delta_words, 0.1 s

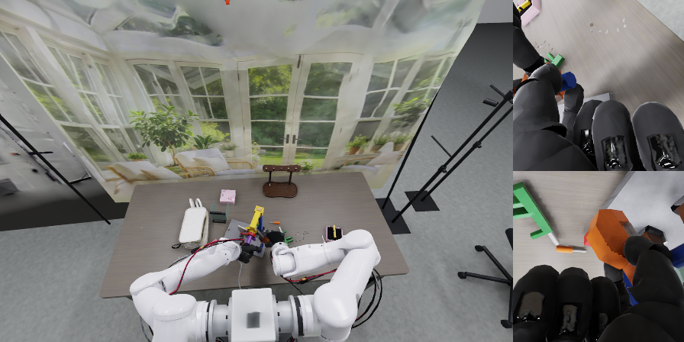R 46 1156 502, -51 85 15, -30 -1 -95, 15, tips -12 -137 204, -3 -153 194, -10 -118 108, 4 -116 106, 15 -113 97. L 6 1145 449, 97 12 22, -15 98 14, 12, tips -8 146 195, 0 151 178, -8 128 111, 4 125 96, 20 119 86. Camera 1268, -1 76 65, 100 1 0

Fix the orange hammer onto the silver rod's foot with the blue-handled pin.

R right 0 close 15t500499500i500499500m500500500r500500500l500500500 L right 1 away 2 tipaway 0 close 12t500500500i500500500m500500500
